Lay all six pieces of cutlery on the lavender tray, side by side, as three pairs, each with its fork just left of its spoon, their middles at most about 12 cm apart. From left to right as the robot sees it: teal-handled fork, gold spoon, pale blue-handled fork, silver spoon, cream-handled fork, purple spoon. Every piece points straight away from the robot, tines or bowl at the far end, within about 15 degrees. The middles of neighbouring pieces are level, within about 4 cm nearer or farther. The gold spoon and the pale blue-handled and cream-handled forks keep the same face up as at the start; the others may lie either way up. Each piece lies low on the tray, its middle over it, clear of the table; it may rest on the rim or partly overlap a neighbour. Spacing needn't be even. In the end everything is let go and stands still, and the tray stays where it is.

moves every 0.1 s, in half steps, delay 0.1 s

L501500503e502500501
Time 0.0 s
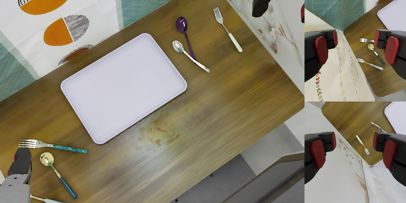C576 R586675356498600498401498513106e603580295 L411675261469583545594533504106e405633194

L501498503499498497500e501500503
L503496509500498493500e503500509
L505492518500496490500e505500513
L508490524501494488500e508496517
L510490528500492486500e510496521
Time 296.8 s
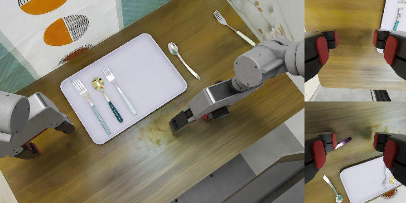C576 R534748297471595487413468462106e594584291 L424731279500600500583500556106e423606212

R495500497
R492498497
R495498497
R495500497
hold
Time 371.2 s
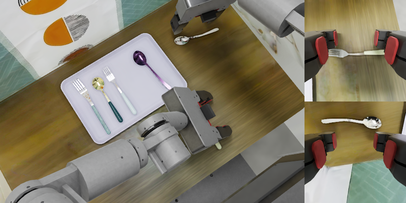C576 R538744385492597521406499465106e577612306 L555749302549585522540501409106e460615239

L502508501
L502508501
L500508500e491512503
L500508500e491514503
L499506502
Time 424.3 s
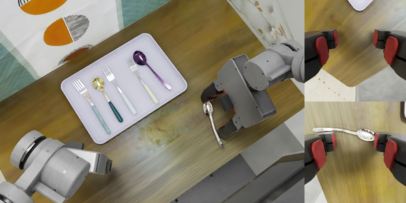C576 R556752303486599494461500592106e593584283 L452734261500600500598500481106e433590204

R495500497501504503500e506494509
R495498497
hold
R498500499
R497500498
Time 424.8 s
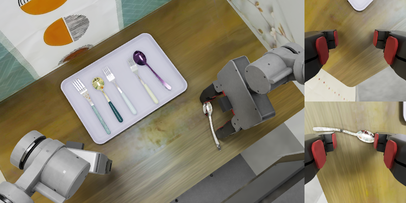C576 R555752302485599494463499593106e593584283 L452734261500600500598500481106e433590204

R497500498
R495500497
R495500497
R497500498e502498511
R497500498e504498512
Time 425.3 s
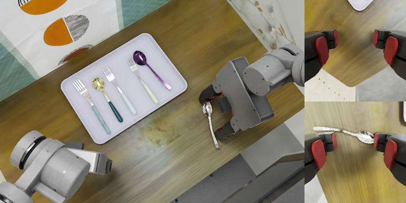C576 R554752301485599495463499593106e593584283 L452734261500600500598500481106e433590204

R495500497
R497500498499500502500
hold
hold
hold
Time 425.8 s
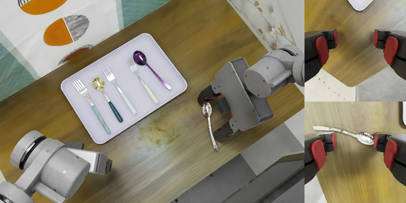C576 R553752301484599494463499593106e594583284 L452734261500600500598500481106e433590204

hold
R501498506
R502494508
R503484507
R504474505
R505462506
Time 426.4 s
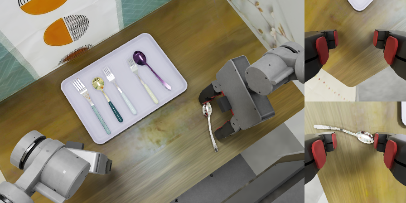C576 R554750302484599494462500593106e595582284 L452734261500600500598500481106e433590204

R509454508
R506468516501492498500e513492485
R503486524501482498500e497502501
R502488543504468498500
R504486554504458498500
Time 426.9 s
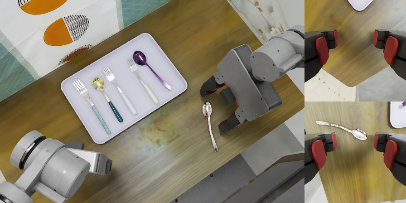C576 R555742307486599494454499589106e599580282 L452734261500600500598500481106e433590204

R506484562507452497500
R505484567507448497500e486514524
R505484567505448496500e478520519
R505482564505448496500
R505482564505448496500
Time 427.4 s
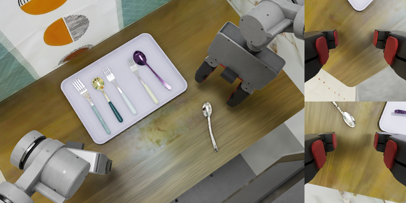C576 R556738324491599494419496558106e596583291 L452734261500600500598500481106e433590204

R505482567507448497500
R508484566507450497500e480522515
R505484567505448496500
R504484565505448496500
R507484565505448496500e482524516
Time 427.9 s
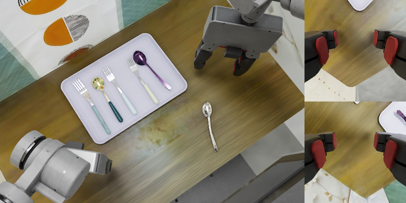C576 R557733341496600497401497513106e593587298 L452734261500600500598500481106e433590204

R507486558507456497500e483520510
R506488548505464496500
R502490533504472498500
R503494524503480499500
R501498513500492500500e488512497
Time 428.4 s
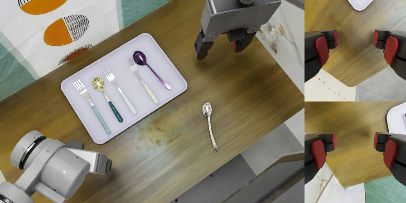C576 R557730354499600500403499478106e590591301 L452734261500600500598500481106e433590204

Re487510494
hold
hold
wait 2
L515502503500508500500
L530504506503518499500
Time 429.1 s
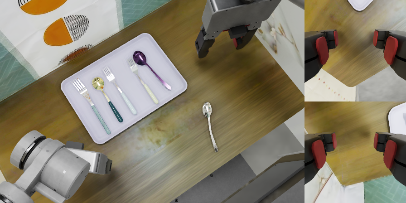C576 R558729355499600500403499476106e589592301 L452734261500600500598500480106e433590204

L552508509504534498500
L570510514502544497500
L582512515502550497500e536496532
L585512514502552497500e545492533
L586510515504554498500
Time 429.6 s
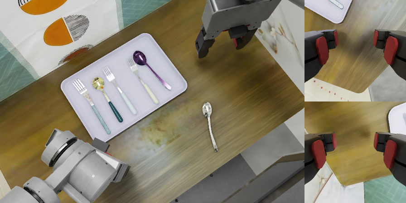C576 R558729355499600500403499476106e589592301 L468736264503600501585499447106e438590210

L586512513504554498500
L586512513503554495500
L585512514503552495500e548502533
L585512514502552497500e561498532
L585512514504552498500
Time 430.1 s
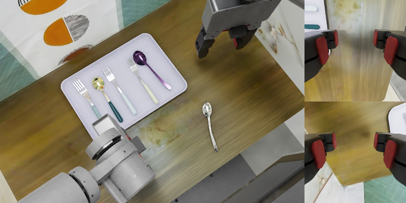C576 R558729355499600500403499476106e589592301 L490739268507600502549499413106e447592218

L583512513502552497500
L579512512502550497500
L589508522502528489500e540514527
L597500532502506482500e528514519
L605498538504500476500
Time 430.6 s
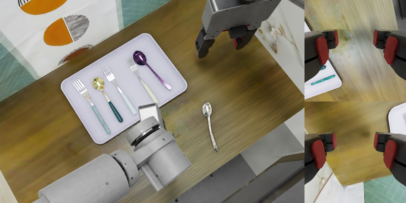C576 R558729355499600500403499476106e589592301 L514741274514599502514500401106e457597227

L603502537504500476500
L601504537504500476500
L600506534502500475500
L602508535504500473500e508540527
L602510535504500473500e511544527
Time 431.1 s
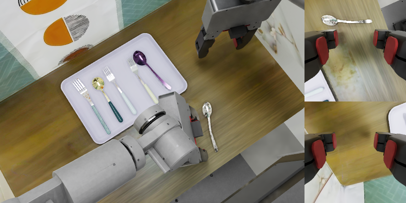C576 R558729355499600500403499476106e589592301 L541742284536593505514500401106e458606234

L594512533502500475500
L583514527503500478500
L563510521501500484500
L546508517501500488500
L523504509
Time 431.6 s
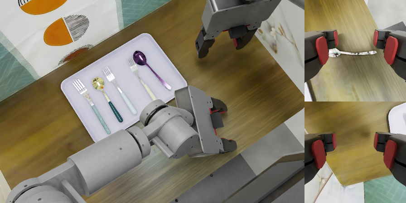C576 R558729355499600500403499476106e589592301 L562744291553584507514500401106e459618239

L507502500
hold
hold
L498504503
L495508507
L495508507
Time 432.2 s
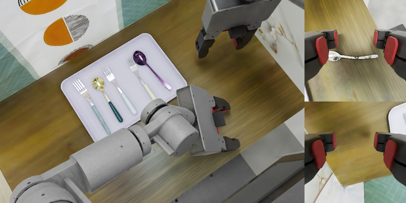C576 R558729355499600500403499476106e589592301 L564745292555583508514500401106e459620240

L497508505500498500500
L497508505
L497506505
L498506503
L498506503500498500500
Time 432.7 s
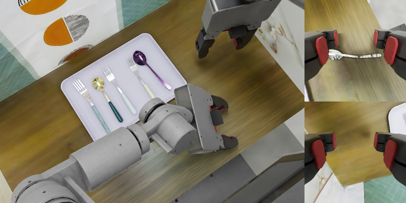C576 R558729355499600500403499476106e589592301 L563747294555583508515500401106e459622241

L499506502
L502508501
L502508501
L500508500
L501508498
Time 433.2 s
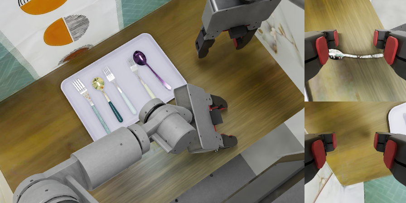C576 R558729355499600500403499476106e589592301 L563748295555583509516500401106e459622241

L503508499
L503508499
L503506499
L502506501
L502508501
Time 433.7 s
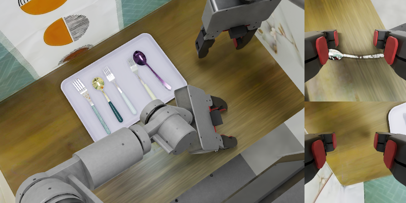C576 R558729355499600500403499476106e589592301 L563750294555583509515500401106e460623242

L500508500
L501504498
L503504499
hold
hold
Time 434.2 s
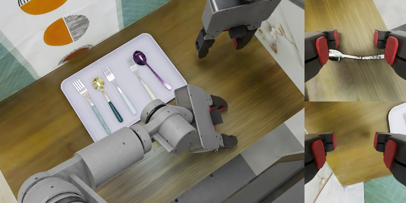C576 R558729355499600500403499476106e589592301 L564751295555583509516501401106e460624242

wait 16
L498498499
L498496499
L494496498
L488500497
L485500494499498504500
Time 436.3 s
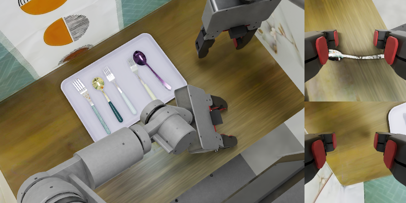C576 R558729355499600500403499476106e589592301 L563751295555583509515501401106e460624242

L483500493
L478500493498498506500
L476500489498498506500
L481500492
L481500492499498504500
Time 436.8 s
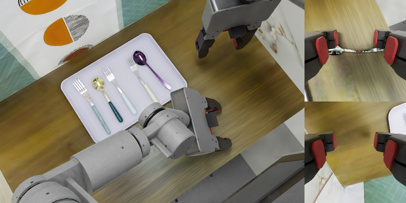C576 R558729355499600500403499476106e589592301 L558751293551585509517501401106e460619240

L477500491500498507500
L480500491498498506500
L480500491498498506500
L476500489498498506500
L478500490498498506500
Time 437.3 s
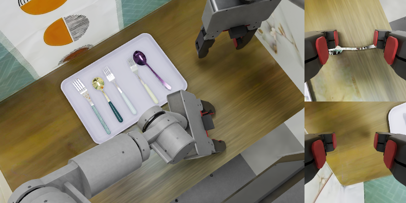C576 R558729355499600500403499476106e589592301 L553751290547588509519501402106e461615239

L480500491498498506500
L475500490500496507500
L477500491498498506500
L480500491498498506500e495494497
L479502488498498506500
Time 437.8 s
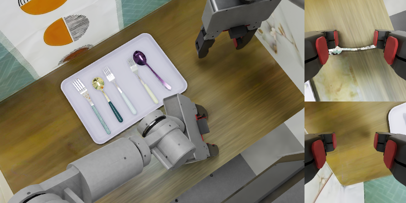C576 R558729355499600500403499476106e589592301 L547751288541591509520501402106e462610237

L480502491499498504500
L487500494
L489500495499498504500
L485500494
L485500494499500504500
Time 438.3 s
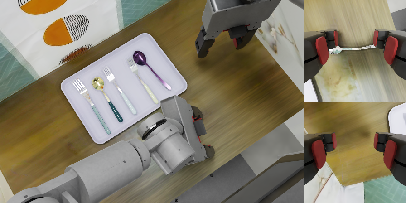C576 R558729355499600500403499476106e589592301 L543752286538592509522501402106e462609236

L487500494
L489498495499498502500
L492500494498498503500
L491502496
L491500496
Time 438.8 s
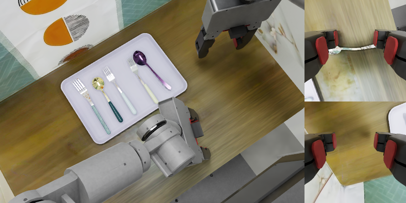C576 R558729355499600500403499476106e589592301 L540752285535593508523500403106e462607235

L491498496501498503500
L491500496
L492500497e492504502
L495500497e489508502
L497500498499500502500
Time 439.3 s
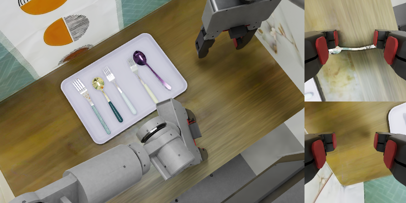C576 R558729355499600500403499476106e589592301 L538752284533594509524501403106e462606235

L496500499
L496500499
L497500498
L497500498
L497500498501500503500
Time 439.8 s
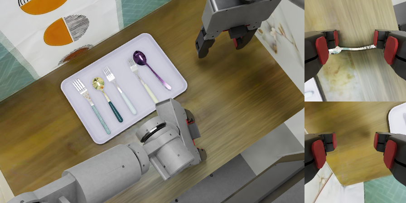C576 R558729355499600500403499476106e589592301 L537752284533594508524501403106e461606235

L497498498
L495500497
L495500497499498502500
L494500498
L495500497e492504502
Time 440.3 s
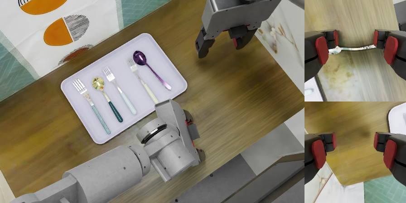C576 R558729355499600500403499476106e589592301 L536752283531595509524501403106e462605234

Le492506502
hold
hold
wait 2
L496498499
L494498498499500502500
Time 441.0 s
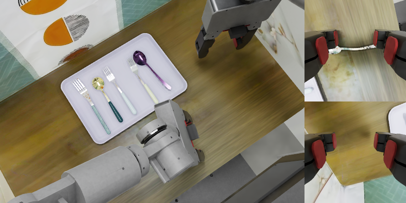C576 R558729355499600500403499476106e589592301 L535752283531595508525501403106e461605234

L489500495
L484500492499500504500
L480500491498500506500
L475500490498500506500
L481500492
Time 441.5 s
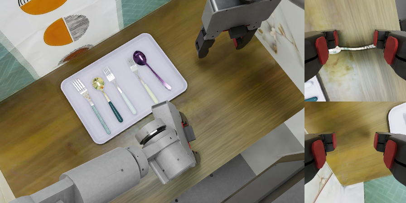C576 R558729355499600500403499476106e589592301 L531752281527596507525500403106e461604233

L481500492499500504500
L478500490498500506500
L480500491
L480500491499500504500
L475500490500500507500
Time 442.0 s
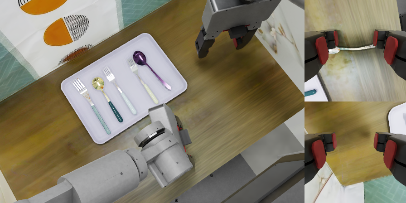C576 R558729355499600500403499476106e589592301 L526752278524597506524500403106e461602232

L478500493498500506500
L480500491498500506500
L476500489498500506500
L478500493
L478500490499500504500
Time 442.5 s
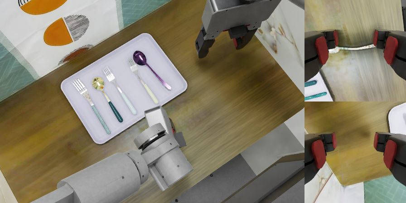C576 R558729355499600500403499476106e589592301 L520752275518598505525500403106e462600231

L476500489498500506500
L478500493
L478500490499500504500
L476500489498500506500
L481500492
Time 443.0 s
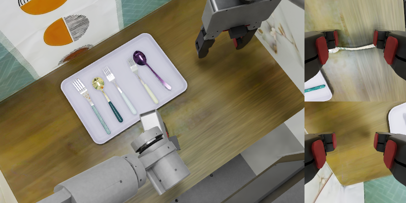C576 R558729355499600500403499476106e589592301 L514752272514599503525500403106e462599230

L480500491499500504500
L475500490500500507500
L477500491e492500497
L478502490499500504500e487502498
L475502490498500506500
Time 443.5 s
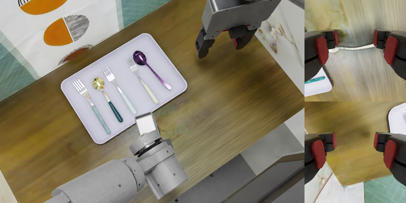C576 R558729355499600500403499476106e589592301 L508752270509600503525501403106e461597229

L480500491
L483500493
L486500493498500503500
L497488498
L508478503
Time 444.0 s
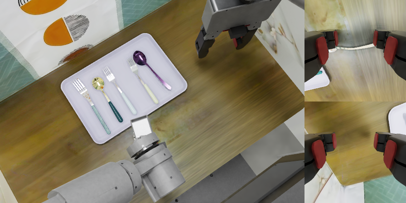C576 R558729355499600500403499476106e589592301 L503753267506600501525499403106e460597228

L508466503
L504458501
L498474499500484500500
L495494497500468500500
L493498495500462500500e525478485
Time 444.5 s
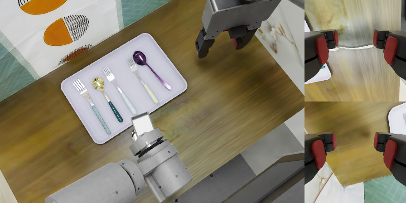C576 R558729355499600500403499476106e589592301 L505745268506600502533500406106e461593225

L492500494499462502500e526480486
L493500495499462502500
L493500495498462499500
L492498497498460499500
L495498497499462502500
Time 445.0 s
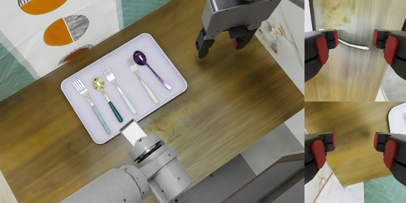C576 R558729355499600500403499476106e589592301 L503745267505600502564499423106e466589222

L493500495499462502500
L492500494499460502500
L493500495498460499500
L493500495498462499500e499498497
L492500497499462502500e498498499
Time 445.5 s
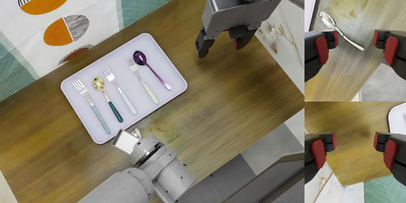C576 R558729355499600500403499476106e589592301 L501745265504600503587498451106e471586220

L492500497499462502500
L493500495498462499500
L495500494498462499500
L497500498499478502500
L497500498499480502500
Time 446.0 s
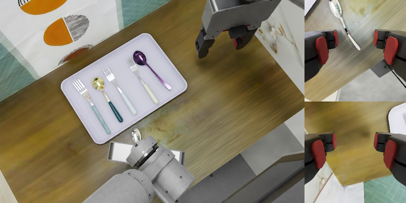C576 R558729355499600500403499476106e589592301 L500745264503600502598498483106e473585219

L495500497500474500500e490502500
L494498498500476500500e482502502
L497498501500480500500
L497500498500478500500
L497500498500478500500
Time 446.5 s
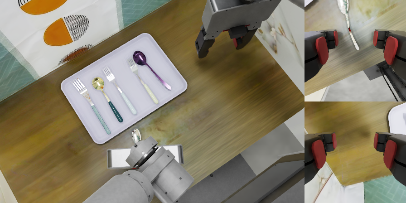C576 R558729355499600500403499476106e589592301 L499745264502600502600498504106e473585219

L497500498498484499500e491504503
L497500498497482501500e485506504
L497500498499480502500
L497500498500478500500
L497500498500482500500
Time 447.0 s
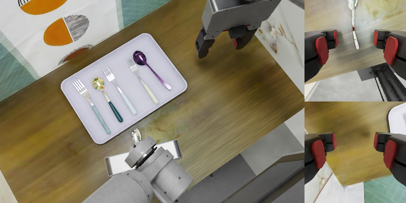C576 R558729355499600500403499476106e589592301 L497745262501600501598499522106e473585219

L497500498500482500500
L497500498500480500500e486504503
L497500498500478500500e482506505
L496500499500484500500
L500500500498492499500
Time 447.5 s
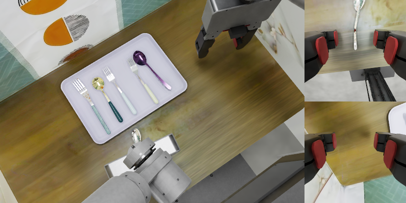C576 R558729355499600500403499476106e589592301 L496745263501600502592499539106e472585219

hold
hold
hold
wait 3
L495502511500502500476
L491506520500504500476
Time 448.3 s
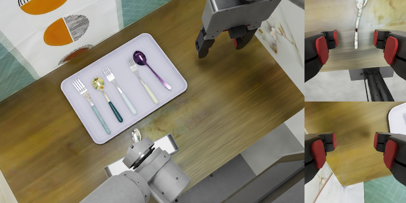C576 R558729355499600500403499476106e589592301 L496746262501600501591499541091e471585219

L488508521
L490506518500502500506
L494512508500502500480e480518515
L499518502500500500488e480518515
L500512500500500500524
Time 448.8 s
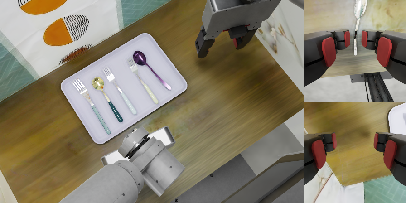C576 R558729355499600500403499476106e589592301 L494747267501600501592498539053e468589222

L501512498500500500488
L500514500
L500514500499500502513e485516511
L500514500e479518513
L500508500500500500512
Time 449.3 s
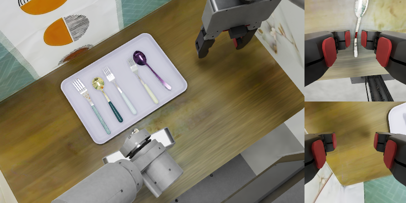C576 R558729355499600500403499476106e589592301 L494751266500600501592499539048e467591225

L500506500500500500492
L502508501
L500510500500500500516
L500508500e479512505
L499504502500500500496e477512506
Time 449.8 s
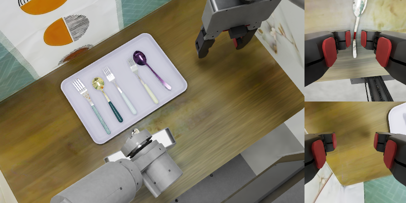C576 R558729355499600500403499476106e589592301 L494753267501600501592499539042e465593226

L500504500
L500508500500500500491
L502508501
L500506500500500500512
L500504500500500500491e482510505
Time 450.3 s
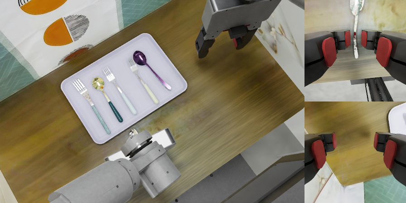C576 R558729355499600500403499476106e589592301 L495754267501600501592499539032e463595227

L500504500e478512504
L500504500500500500512
L500504500500500500492
hold
L500504500500500500508
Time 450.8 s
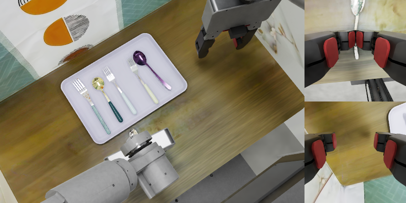C576 R558729355499600500403499476106e589592301 L494755267501600501592499539014e461597228

L500504500500500500494
L502506501500500500506e486510503
L500504500500500500495e483510503
L500504500
L499504494
